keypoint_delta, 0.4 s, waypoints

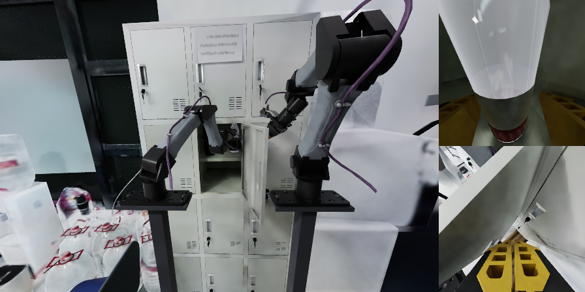R 214 109 630, -46 77 44, 69 0 72, 0. L 102 208 967, 50 6 87, 87 0 -50, 80. Camera 274, -1 23 97, 100 3 0

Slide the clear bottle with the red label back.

R500500500500500500500500500 L498506505497512499506512496
